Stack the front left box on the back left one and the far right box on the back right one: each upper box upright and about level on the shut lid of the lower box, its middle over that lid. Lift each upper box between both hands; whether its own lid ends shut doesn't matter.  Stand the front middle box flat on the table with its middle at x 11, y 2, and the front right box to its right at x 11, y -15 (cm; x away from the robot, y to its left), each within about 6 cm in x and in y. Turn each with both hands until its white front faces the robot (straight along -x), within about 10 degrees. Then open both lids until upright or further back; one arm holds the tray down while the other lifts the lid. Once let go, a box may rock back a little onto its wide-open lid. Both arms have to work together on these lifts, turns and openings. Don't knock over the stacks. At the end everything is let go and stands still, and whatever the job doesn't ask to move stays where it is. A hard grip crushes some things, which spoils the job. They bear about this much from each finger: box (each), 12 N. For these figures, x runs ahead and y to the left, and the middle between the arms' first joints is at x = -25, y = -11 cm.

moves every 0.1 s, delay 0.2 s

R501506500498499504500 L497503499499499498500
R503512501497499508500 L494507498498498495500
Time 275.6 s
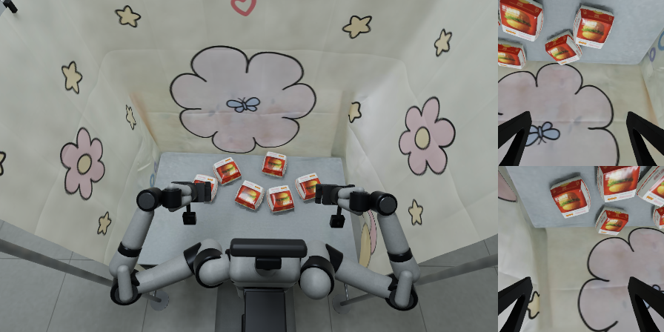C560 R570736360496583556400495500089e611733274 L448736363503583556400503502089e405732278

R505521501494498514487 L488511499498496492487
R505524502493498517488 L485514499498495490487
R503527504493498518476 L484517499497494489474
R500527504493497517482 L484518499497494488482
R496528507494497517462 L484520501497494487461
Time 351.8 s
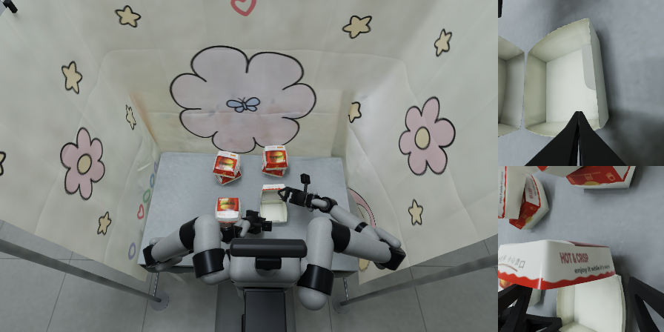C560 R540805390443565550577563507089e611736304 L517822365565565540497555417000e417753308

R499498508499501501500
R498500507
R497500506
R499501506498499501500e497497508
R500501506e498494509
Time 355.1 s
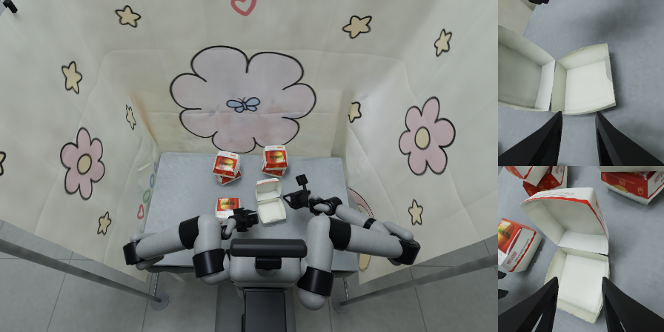C560 R539797383440566546579540546033e614720304 L506806363574552543521542412036e407736305

R477500495510486492489e495507508 L480496510499491490507
R478497500512486492500 L478496509498491491500
R479496502513487493500 L477495509498491492500
R474499496511486494500 L475494509498491492500
R472500494511485494500 L472495509498491492500
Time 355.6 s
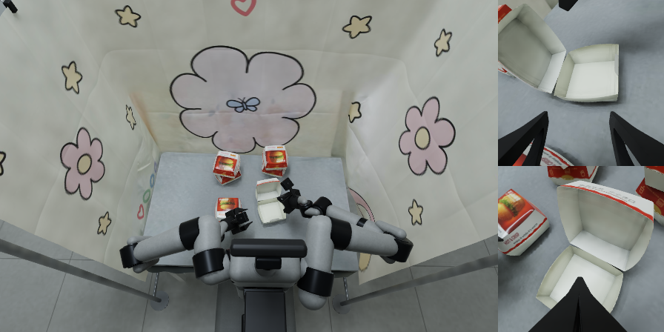C560 R529798380440567543570518570000e612725307 L498807363577542548539530413057e405734303

R472500494511485494500 L469494508498491493500
R471500494511485494500e491508512 L467494507497491494500
R471501494512485494500e490508513 L465493506497490495500
R474502498513486493500 L463493505497490496500
R474504497513487493500 L462494503497489496500
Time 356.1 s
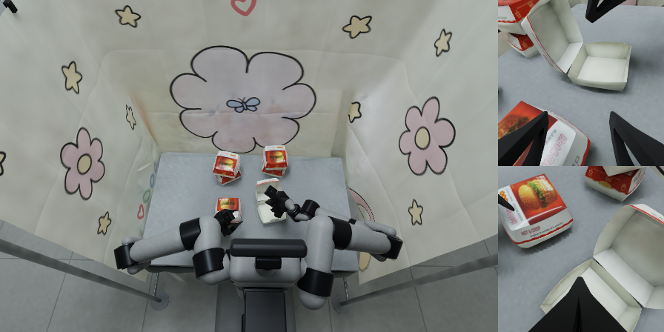C560 R515800376436567539549497587000e608732311 L485807363576537554553515416057e403728301

R471506493511486494500 L461495501496489497500
R475506495510487494500 L464496500496489497500
R480504498510489495500 L470496499497491498500
R483503498508491496500 L476496499498493498500
R490502499505495498500 L485495502500495499500
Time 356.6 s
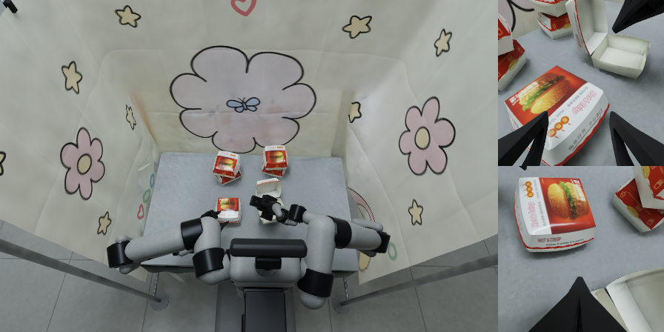C560 R503803373435567537526474593000e603738316 L469806361569537562566504425057e402720300

R492501500504496498500 L487496503500495500500
R493502500504496497500e495498509 L488496502500495499500
R492502499504496498500e494498509 L487496503500495499500
R494500502505497498500 L488496504500495499500
R496499503505498499500 L491495504501496499500
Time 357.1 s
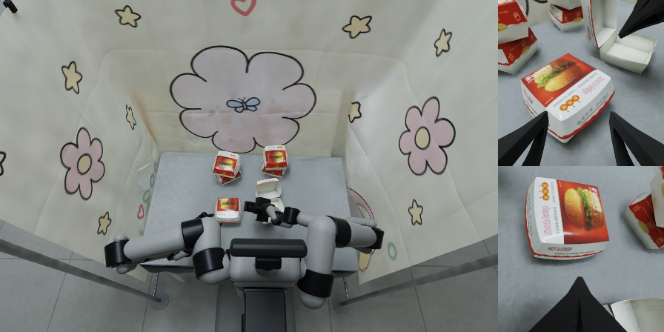C560 R497805371435568534515467593000e600740319 L462807359566538565570500429057e401717300

R495499501503498499500 L491496504501496500500
R496500502503498499500 L491496504500496500500
R495500502504497499500 L490496505500496500500
R496501501503498499500 L491495505501496500500
R497500500 L494496505501497500500
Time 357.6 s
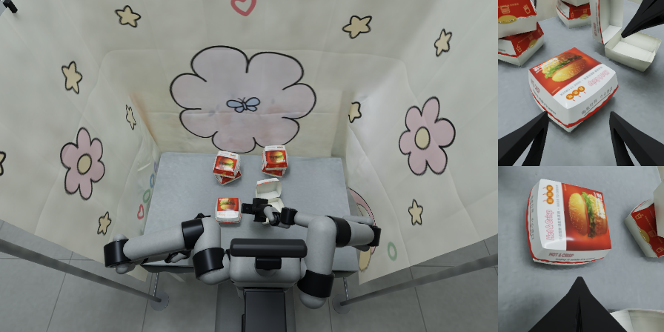C560 R495806371435568535511462592000e598740321 L459807358564539567573497432057e401716300

R498499501 L496496506
L496495507
L496495507
L497495507
L498495506
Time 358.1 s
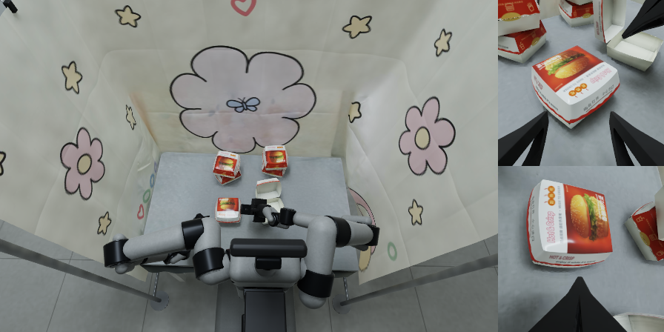C560 R494806371435568535509461592000e598740322 L458807357563539567574497433057e401715299

L499496505
L499497504
L500498502
hold
hold
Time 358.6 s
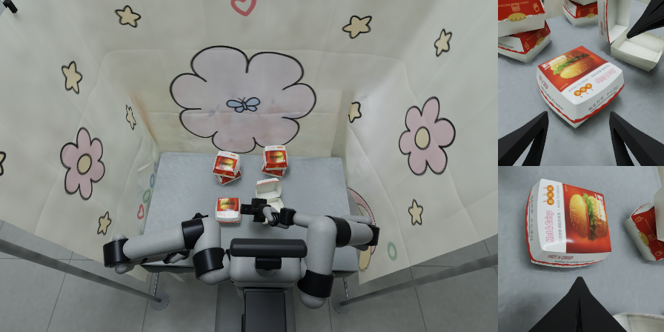C560 R494806372435568536509461591000e597741322 L457807358561539569575497434057e401715300

hold
R499511500501499500500 L501511502
R499523500 L501523503
R499533498502498499500 L504534504
R496533496503497499500 L507535500499500499500
R496528497503498499500 L508530500
R495520498504498499500 L508524501500501500500
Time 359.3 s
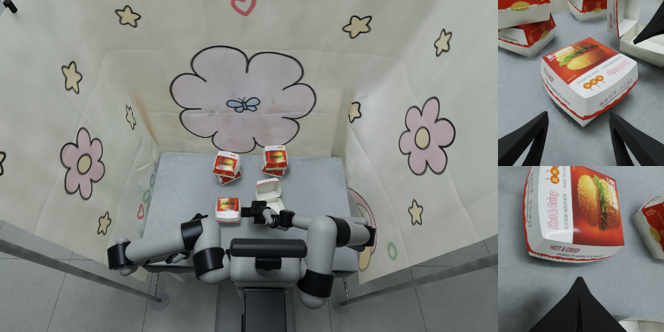C560 R494816372436568536506457590000e595744322 L456814361559538571577498436057e402723299

R495516498504498499500 L507520503
R496513498503498500500e495512495 L508517503
R496508498e497510495 L507512504
R496505499 L507508503
R496503501 L506506503
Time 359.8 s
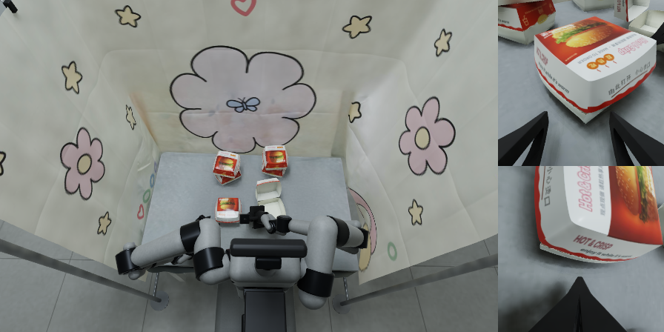C560 R493826371437568538501452588000e592750321 L458823363558538572578498437057e404734298

R497500502 L504505502
R497500500 L505504502e500506495
R496500501 L506504502e500506495
R495500500 L511503498
R496500500 L511505496497502499500
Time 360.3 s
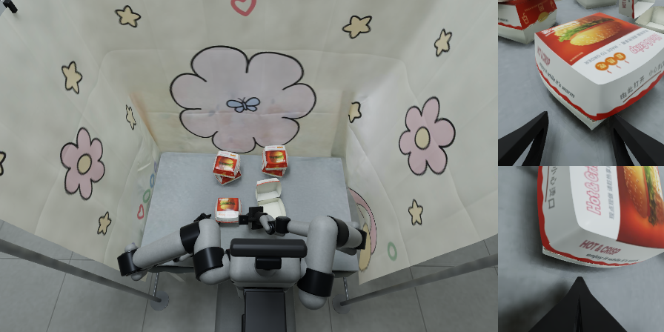C560 R492827371436567538501452588000e590751321 L458825367558538572578500437057e404736297

R498500501 L509503498
L508502497
L507502496
R501502500 L506502496
R501502501 L506502497
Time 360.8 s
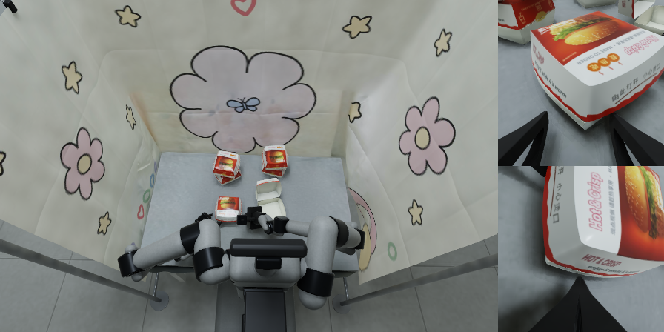C560 R490826371436567538501452588000e590752321 L459826367558539572578499437057e404737297

L506502496
L505502497
L503501498
hold
hold
hold
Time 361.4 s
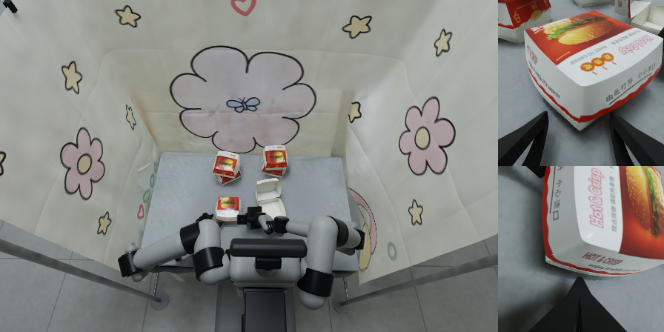C560 R490827371436567538501452588000e589752321 L461826366559539571577498436057e405737297

R498500500 L503500500
R496500499 L505500500
R494499499 L506500501
R494500499 L505500501
R493500499 L505499500
R495501498 L503499501
R496500498 L502499501
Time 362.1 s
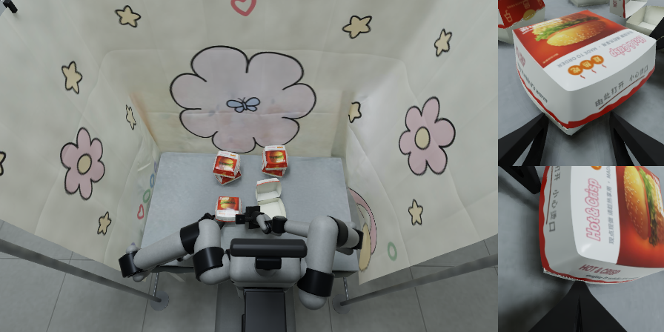C560 R488826372436567538502452588000e588753321 L463826366560539570576497436057e405738297

R496499497 L502499501
R496499497 L502499501
R496499497 L502499501
R496499497 L502499500
R497499498
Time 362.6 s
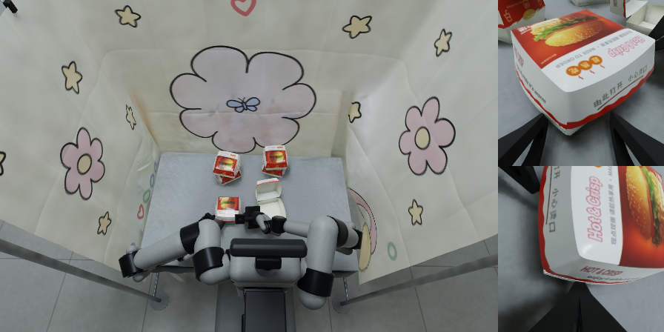C560 R488827372437567538501452587000e588754322 L463826366560539570577498436058e405738297

R498499499
R498499499
R498499499
R498499499
R498499499 L501499501501498500500
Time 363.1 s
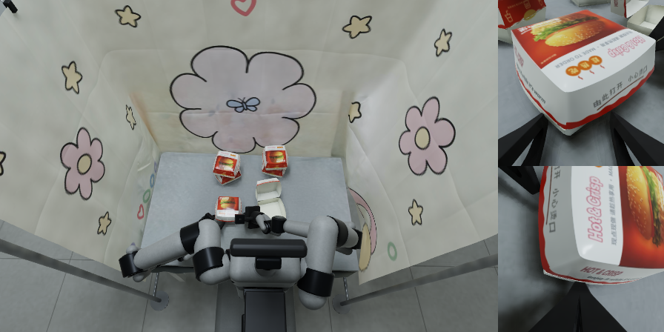C560 R488827372437567538501452588000e588754322 L463826366559539570577498436058e405738297

L502499501501497499500
L503500500500496499500
L502501500499494500500
L502501499496496497500
L501500498494500495500
L502499497493502494500
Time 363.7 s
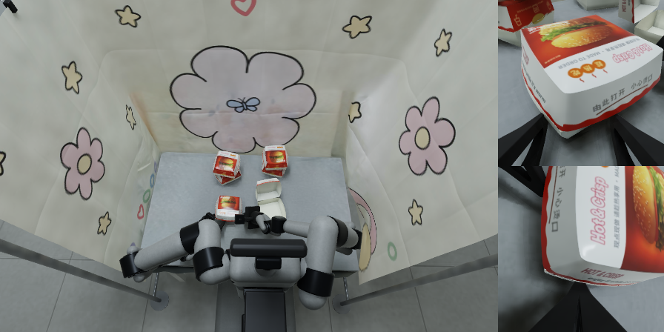C560 R488827372437567538501452588000e588754322 L464826367555538574581498442058e405739297

L501498497493502494500
L501498497492501493500
L501498497492501493500
R498499500 L501497498492501493500
R499499500 L501497498491501493500
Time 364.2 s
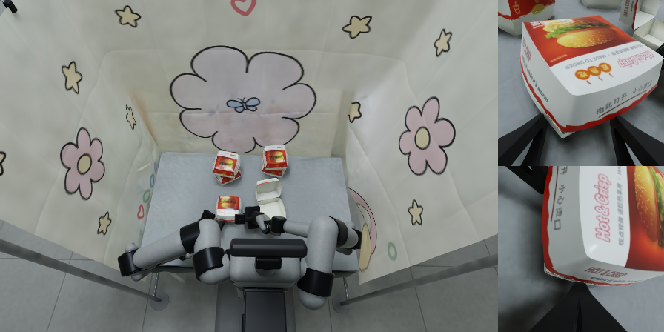C560 R488827372437567538501452588000e588754322 L464825367558541570581483443059e404736298

R499499499 L501497498491501492500
R499499500 L501496498490501491500
L502496498489500490500
L502495498489499490500
L502495499489499489500
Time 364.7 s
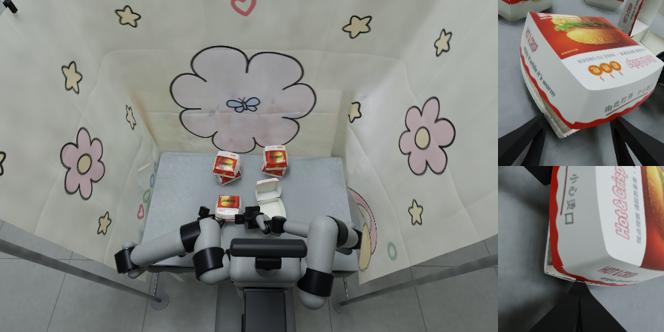C560 R488827372437567538501452588000e588754322 L464824367563544564577464448059e403732299

L502495499489499488500
R499499500500499500500 L503494499489498488505
L503493499490497488505
R499498500500498500500 L503493500490497488506
R499498500 L503494500490496488500
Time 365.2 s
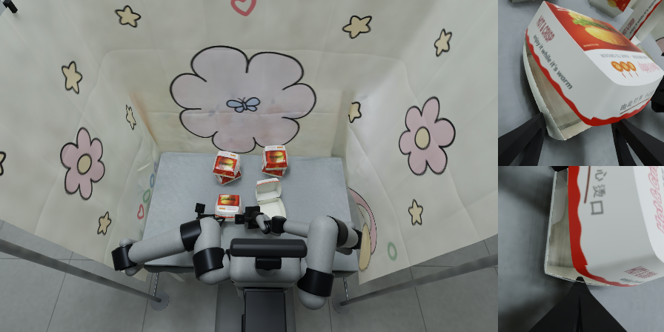C560 R488827372437568538501452588000e588754322 L464821367568543559571442461062e402728300

R499498501 L502492502491494488508
R498498500 L502492502492493488507
R498498500 L502492502493493489514
R498498500 L501492502494492490511
R498498500500498501500 L501494501496494493506
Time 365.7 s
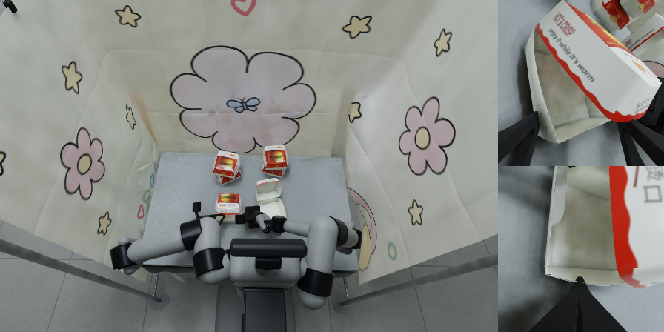C560 R488827372437568537500452588000e588754322 L465819368570540560562424479075e402725300

R498498500 L501496500498498496500
R499498500 L501497501
R499497500 L501497500
R499497500 L501497500
R499498500 L501498501
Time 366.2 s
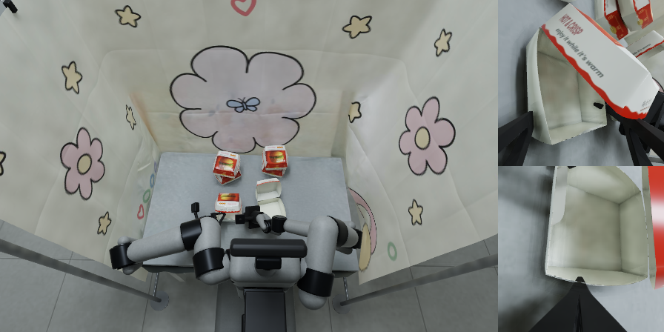C560 R488828372436568537499452588000e588753322 L465818368568538562558419487083e402725300

R499497500 L501498501
R498497500 L501498501
R498497500 L501498501
R500500500 L500500500
R501502500 L499502500500500499500
R502504500500500499500 L498504500
R504503500 L496503501
R505503500 L494504500
R506503500 L493504499
R506503500 L493504499
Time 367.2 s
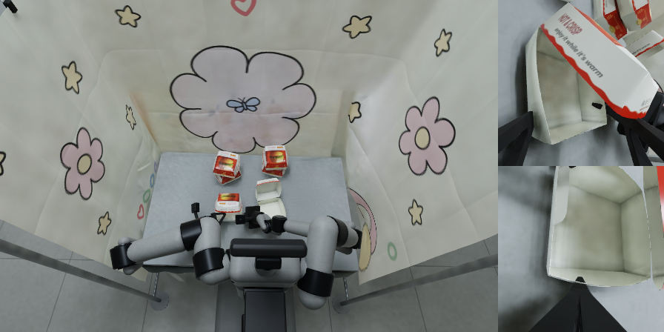C560 R488828372436568536499452588000e588754322 L465818368569537562556419486083e402725300

R505502500 L494503500
R504501501 L494503500
R504501501 L494503500
R504501501 L494503501
R504501501 L494502501
R504501501 L495502501
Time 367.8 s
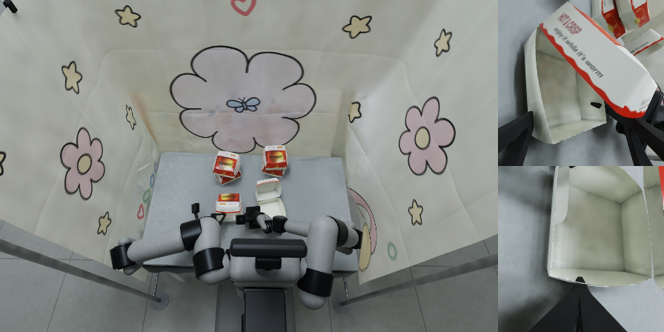C560 R489828372436568536499452588000e588753322 L465818368570537562556418486083e402725300

R503501501 L496502500
R502501501 L496501500
L497501501
L498500501
hold
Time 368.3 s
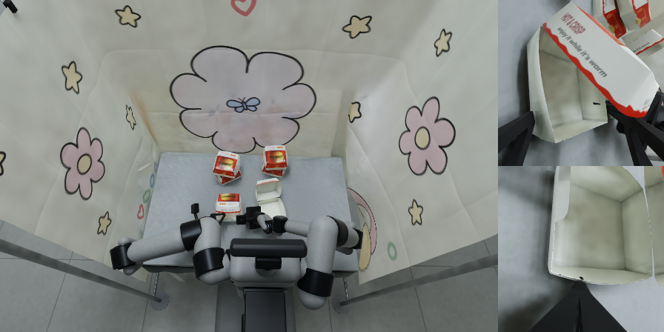C560 R489829372436568536499452588000e588753322 L464819368570537562555418486083e402726300

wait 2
R504499500
R507498500 L500501500
R508491495 L500501500500500501500
R506482492501500501500 L500502500
R502477491503499502500 L499503500500500504500
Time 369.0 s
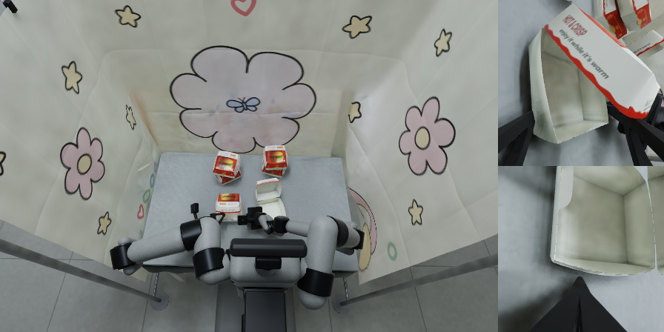C560 R491829371437569536499453588000e589752321 L464819368569537562556418486083e402725300

R501479491503500500500 L498503500500500507500
R493482491504500500500 L497502500501500512500
R486483493506499501500 L496500499501500515500
R490491497504500501500 L499498499500501510500
R488496499503500501500 L499498499500501509500
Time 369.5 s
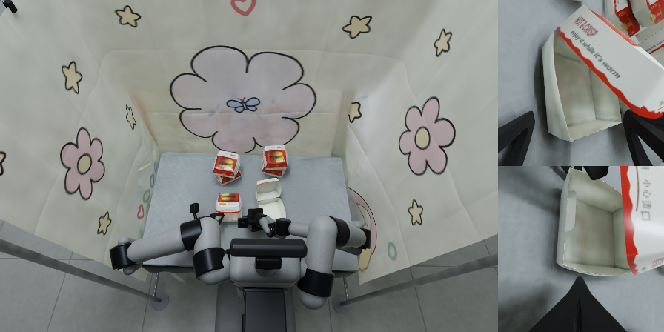C560 R491819366436566539498448586000e593748320 L462821368564545562565426487083e402725300

R486501501 L498498499501501511500
R487502499502500501500e492512498 L500497498501500509500
R491505498e493512496 L500498499500500506500
R494508499 L500498500500500504500
R495506503
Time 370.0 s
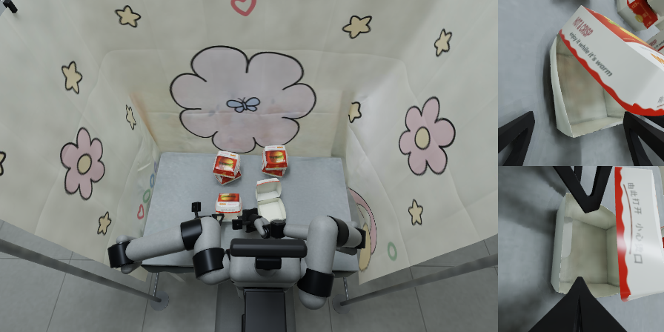C560 R485818366434563541498444583000e590751321 L461820368556554563576437486083e402722301

R496504502 L502499499
R497505501 L502500498
R498506502 L502500498
R498505502
R497504501
